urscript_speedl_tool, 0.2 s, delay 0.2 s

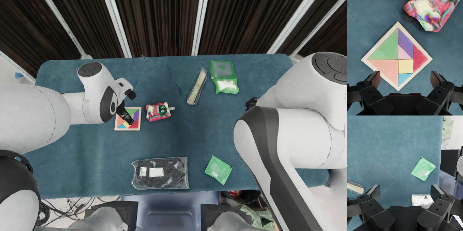R 232 550 160, -1 100 0, 0 0 -100, 85. L -216 775 291, 7 100 -7, 71 -10 -70, 85. Camera 851, 1 93 36, 100 -1 0

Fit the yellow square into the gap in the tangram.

speedl(in_tool([0.000, 0.000, 0.000, 0.00, 0.00, 0.00]), a=5) # right
rq_move(0) # right
speedl(in_tool([-0.002, -0.002, 0.000, 0.00, 0.00, 0.00]), a=5) # left
rq_move(0) # left
